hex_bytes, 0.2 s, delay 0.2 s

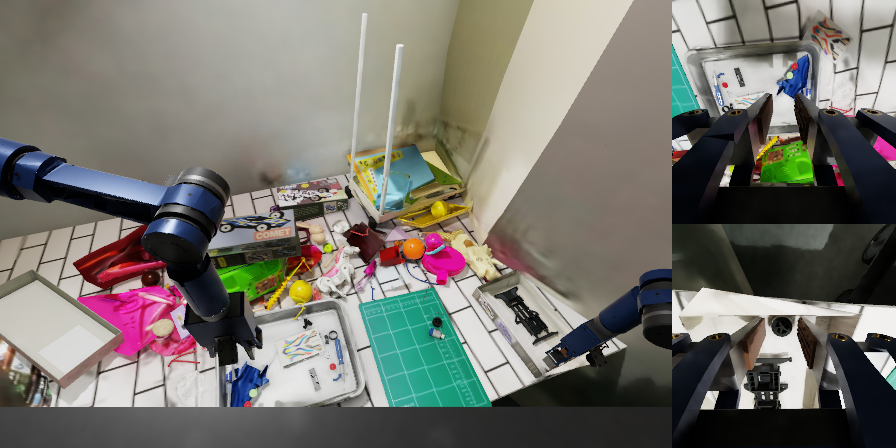R 514 765 256, 0 100 0, -93 0 -37, 34. L -170 597 208, 0 100 0, -98 0 -18, 23. Base. Camera 794, 0 75 66, 100 0 0

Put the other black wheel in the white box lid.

7128E868A80D8178A2872800800800800800800B408008007FE
